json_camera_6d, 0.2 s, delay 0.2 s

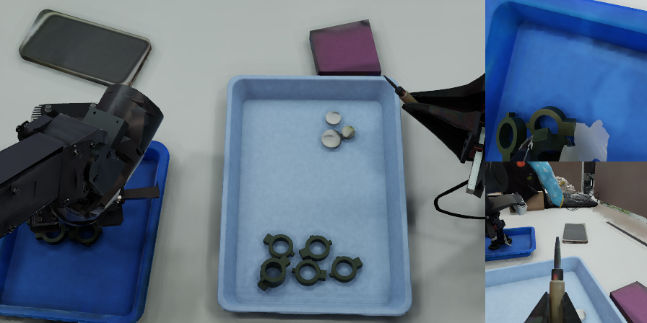R 180 -59 858, -95 -27 18, 32 -83 45, 10. L -189 52 921, -32 19 93, 94 -6 34, 27. Camera 860, -3 -46 -89
{"right": {"position": [0.180, -0.059, 0.858], "rotation": [-0.031, -0.489, -0.872, 0.323, -0.831, 0.454], "gripper": 0.010}, "left": {"position": [-0.189, 0.052, 0.921], "rotation": [-0.122, -0.979, 0.161, 0.940, -0.062, 0.335], "gripper": 0.027}}

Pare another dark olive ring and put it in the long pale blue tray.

{"right": {"position": [0.180, -0.059, 0.858], "rotation": [-0.031, -0.487, -0.873, 0.323, -0.831, 0.452], "gripper": 0.000}, "left": {"position": [-0.181, 0.036, 0.884], "rotation": [0.012, -0.984, 0.176, 0.985, 0.041, 0.166], "gripper": 0.000}}
